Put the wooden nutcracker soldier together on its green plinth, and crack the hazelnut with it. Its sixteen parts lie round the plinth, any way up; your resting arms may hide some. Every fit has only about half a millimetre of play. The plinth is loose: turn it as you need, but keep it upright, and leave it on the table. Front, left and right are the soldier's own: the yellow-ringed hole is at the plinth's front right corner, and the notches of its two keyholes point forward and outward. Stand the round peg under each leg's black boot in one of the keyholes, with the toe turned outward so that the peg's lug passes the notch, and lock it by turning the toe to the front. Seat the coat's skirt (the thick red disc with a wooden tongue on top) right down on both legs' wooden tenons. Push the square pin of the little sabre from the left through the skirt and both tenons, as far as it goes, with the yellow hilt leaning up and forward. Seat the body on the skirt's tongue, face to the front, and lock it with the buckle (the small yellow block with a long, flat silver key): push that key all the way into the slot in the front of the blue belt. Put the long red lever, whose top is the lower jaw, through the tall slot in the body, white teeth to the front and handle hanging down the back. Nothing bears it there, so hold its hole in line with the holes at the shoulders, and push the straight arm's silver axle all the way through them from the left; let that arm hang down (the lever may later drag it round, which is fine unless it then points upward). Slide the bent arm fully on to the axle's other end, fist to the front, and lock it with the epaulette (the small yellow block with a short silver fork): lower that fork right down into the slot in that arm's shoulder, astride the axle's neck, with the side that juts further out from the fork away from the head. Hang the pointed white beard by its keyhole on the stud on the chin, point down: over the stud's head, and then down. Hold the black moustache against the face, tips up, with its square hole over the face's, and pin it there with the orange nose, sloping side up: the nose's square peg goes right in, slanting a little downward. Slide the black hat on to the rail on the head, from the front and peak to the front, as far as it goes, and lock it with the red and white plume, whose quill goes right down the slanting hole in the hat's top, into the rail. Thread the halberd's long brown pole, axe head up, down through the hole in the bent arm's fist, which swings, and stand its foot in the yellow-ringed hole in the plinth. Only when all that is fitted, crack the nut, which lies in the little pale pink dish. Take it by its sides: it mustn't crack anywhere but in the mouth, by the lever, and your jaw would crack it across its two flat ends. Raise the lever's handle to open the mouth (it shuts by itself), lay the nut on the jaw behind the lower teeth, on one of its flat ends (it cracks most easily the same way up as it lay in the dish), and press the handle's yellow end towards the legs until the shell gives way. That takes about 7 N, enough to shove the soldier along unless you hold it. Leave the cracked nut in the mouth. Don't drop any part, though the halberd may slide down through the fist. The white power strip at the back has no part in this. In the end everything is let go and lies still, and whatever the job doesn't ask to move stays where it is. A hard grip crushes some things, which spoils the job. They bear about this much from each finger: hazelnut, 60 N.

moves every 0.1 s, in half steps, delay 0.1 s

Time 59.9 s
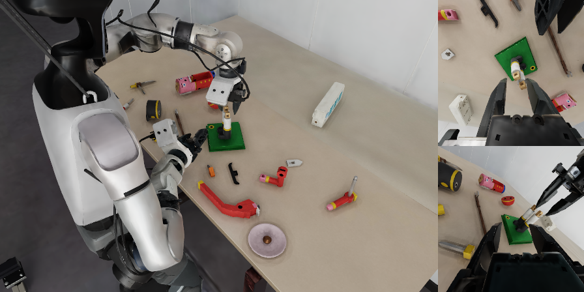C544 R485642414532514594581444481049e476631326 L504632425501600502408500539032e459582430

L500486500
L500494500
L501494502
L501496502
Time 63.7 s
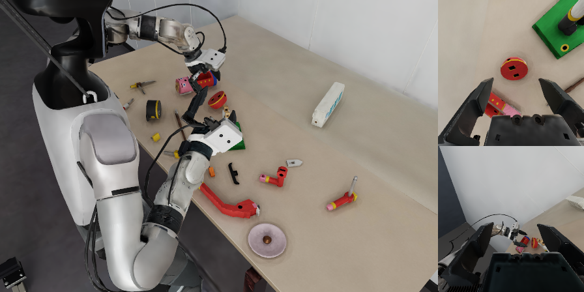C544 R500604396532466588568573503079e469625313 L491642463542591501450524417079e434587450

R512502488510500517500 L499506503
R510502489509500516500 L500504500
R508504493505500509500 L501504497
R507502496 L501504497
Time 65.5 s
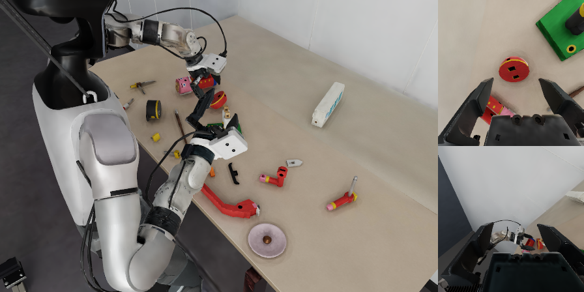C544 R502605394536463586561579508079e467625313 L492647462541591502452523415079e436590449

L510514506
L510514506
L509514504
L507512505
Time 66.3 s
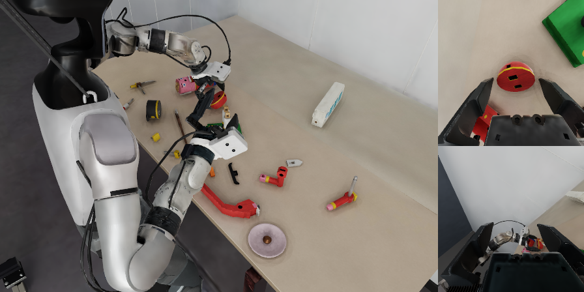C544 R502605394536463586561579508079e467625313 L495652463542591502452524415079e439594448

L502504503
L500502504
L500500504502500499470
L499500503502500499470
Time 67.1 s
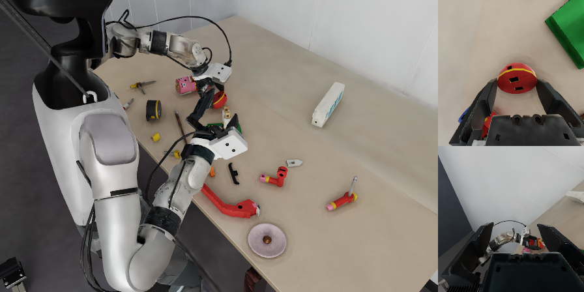C544 R502605394536463586561579508079e467625313 L496653463543590503453525415062e440595448

hold
hold
hold
hold
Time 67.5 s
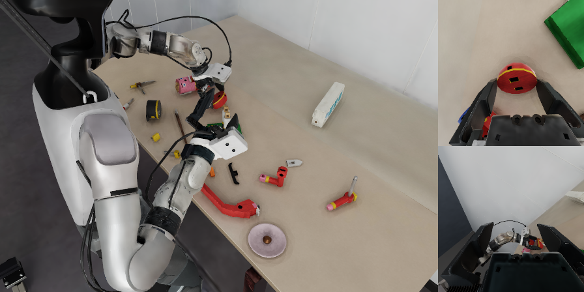C544 R502605394536463586561579508079e468625313 L496653463543590502452525416062e439595448

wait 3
R507498512500498500500 L500494500
R514494524500496500500 L500490500
R524494549499490503500 L502480499
R528498565497486506500 L502470496
R525504559495488507500 L502472496
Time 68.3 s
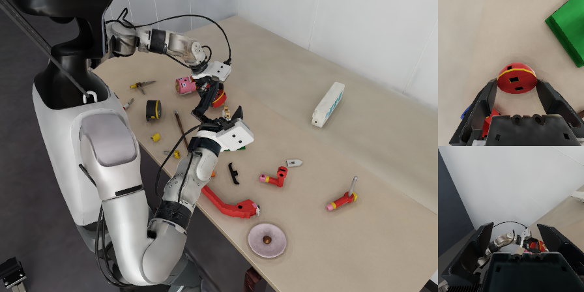C544 R505602399532462587562578511079e473627318 L495651463542590503453525416062e439594448

R518512563496486509500 L506472490496502498490
R515512573497480511500 L509468483493504495490
R512512581498478513500 L511464480490504494490
R503518581496474514500e526512573 L520454463482508489490
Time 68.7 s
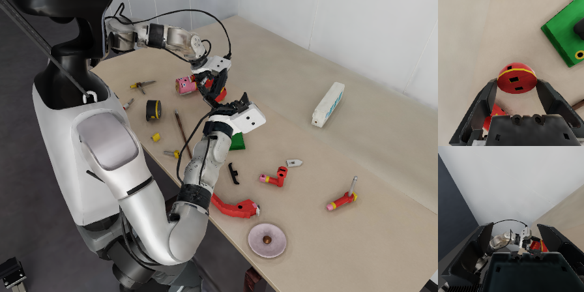C544 R509602411524463590558580517079e481629328 L496646463543590501452524416062e438591448

R496518584499472514500e517514576 L526448450477512484490
R492514562499478510500 L525456455479510484490
R496508541500486504500 L528452449476514479490
R491506533500486504500 L533444441472516475490
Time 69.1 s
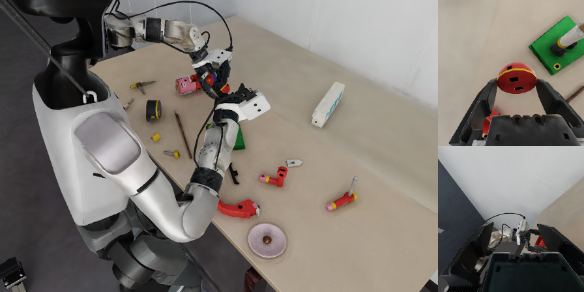C544 R508605424514466593549584524079e485631340 L498640456549586488449517415062e437589449

R490500527502488503500 L528452449476514479490
R492498514501494502500e490510522 L526450450474514478490
R494494506e483514519 L528444444472514475490
R499492503 L522452455476512479490
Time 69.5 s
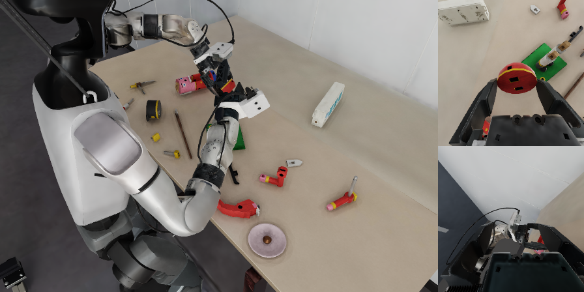C544 R507606427510465593545585527079e485631342 L502633449557578474446512417062e436589449

R503492501 L520450456475512477490
R499494503 L521442448471514470490
R498494504 L523430445467516464490
R498496504e487508514 L523424445468518461490
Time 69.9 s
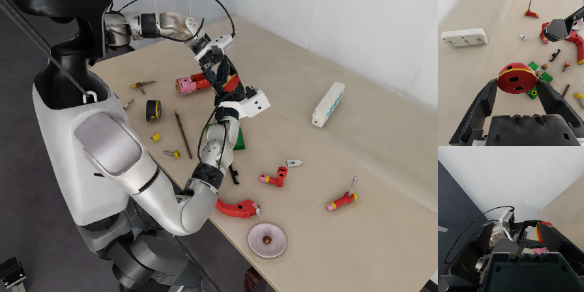C544 R507606427510465593546585526079e484632343 L505626442565565460442508419062e434590450

Re486510513 L520422451470516460490
L514428460471514462490
R503502498 L508444470478512471490e494522501
L506448475481510472490e496524500
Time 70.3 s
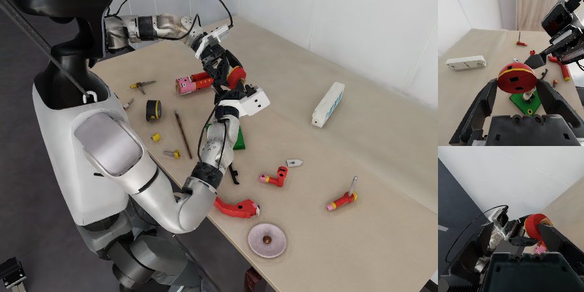C544 R507605428510465593547584527079e483633345 L508616435573541445437506422062e432593450

L505450481484508472490
L503452482486508471490
Re485508511 L503458482486508476490
Re486508513 L502462483487508478490
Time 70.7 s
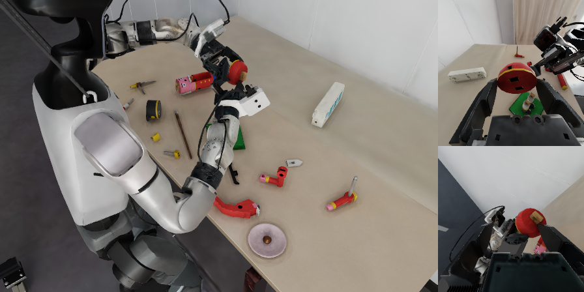C544 R507605428510465593546585527079e482633345 L508612434575530441437508423062e431596451

L500464484487508478490
R497502502 L497464483486508476490
R497502502 L498464485487508478490
R497502502 L498464485490508478490
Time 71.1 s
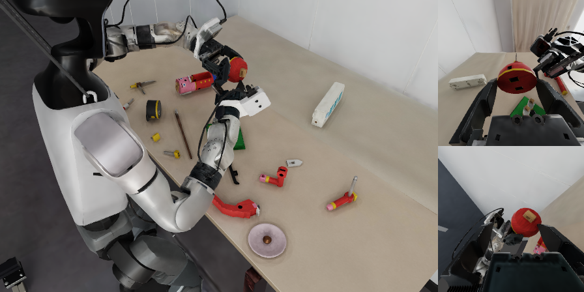C544 R508605427511465593547584527079e481634346 L508610433577518438436510424062e430599451

R497502502 L498464485490508478490
R497502502 L499468487492506482490
R497502502e492504507 L501470486492506486490
R497502502e492504507 L501472486494506490490
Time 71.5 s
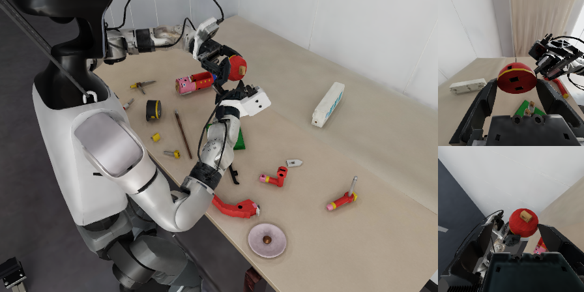C544 R507605428510465593546585527079e481634346 L508608433577512437436511424062e430600450

R509496495 L499482491497504495490
R509498495 L500484493497502495490
R503498498 L500484493497502495490
R502496499 L499486494
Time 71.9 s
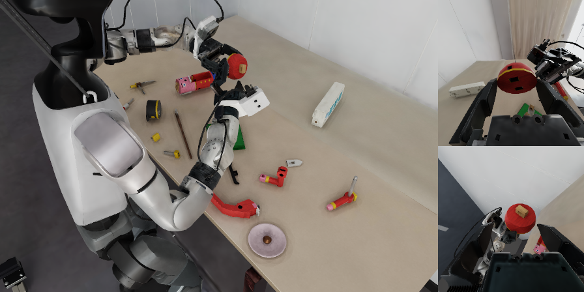C544 R507605428509465593546585527079e480635347 L508607432576509436435512425062e430600450

L501492497
L499494498
hold
hold
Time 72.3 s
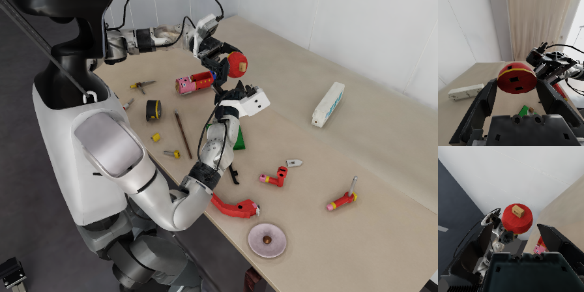C544 R507605428510465593546585527079e480635347 L508606431576508435434512425062e430600450

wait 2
R504500507
R507498512
R511498523
R511496526501500502500
R510498524
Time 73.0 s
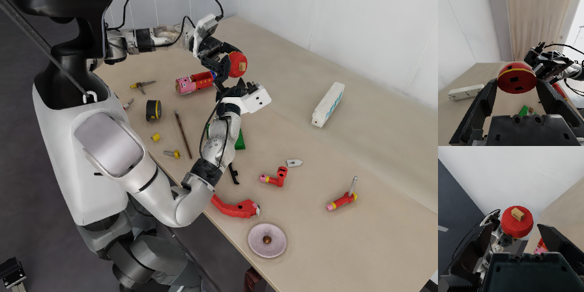C544 R509604430510464593546584527079e481634350 L508605431576508435434512425062e430600450

R505498520
R502498520
R500496521
R501498518
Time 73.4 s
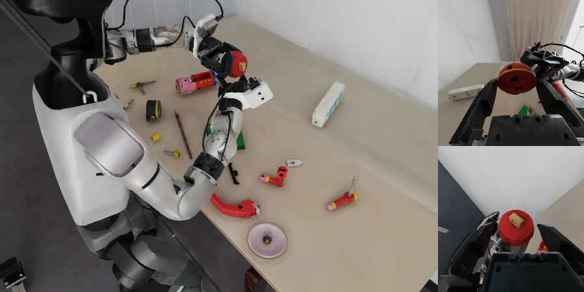C544 R510603433511464593546585527079e482633353 L508605431576508435435512425062e430600450

R500498516
R500498516
R498498513
R498500508
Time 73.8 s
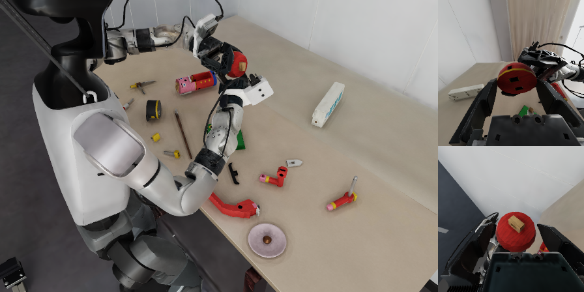C544 R510603435511464593546585527079e483632354 L508605431576508435435512425062e430600450

R498500504500498500469
R498500504500498500469
R498498504500498500482
R498500504500498500488
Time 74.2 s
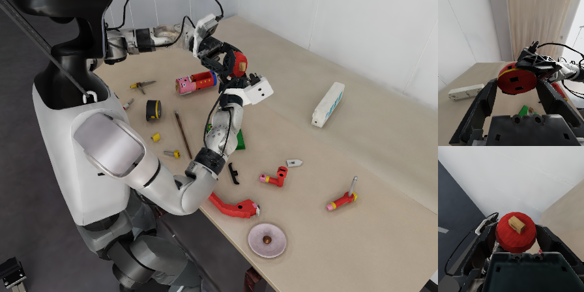C544 R510602436510464593546585528062e483632355 L508605431576508435435512425062e430600450

R498502504497500499488
R499502503498500501488
hold
hold
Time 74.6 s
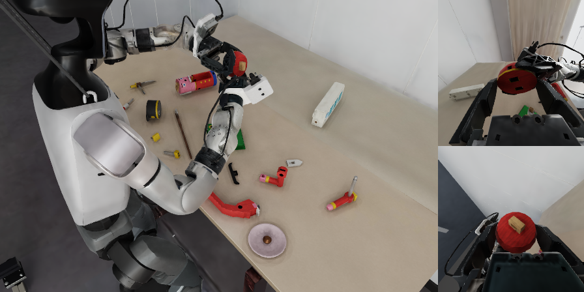C544 R510602436510464593546584528062e483632355 L508605432576508435435512425062e430600450

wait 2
L501502497500502500514
L501502497500502500511
L500502500500502500507
R501494497 L500504504
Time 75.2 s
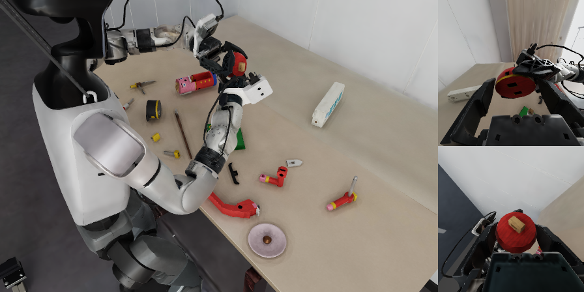C544 R509603437510466594545585526062e483632355 L508605431575507435434512426072e430600450

R502494496
R502496496
R503496498 L498500504
R503498498 L492500507
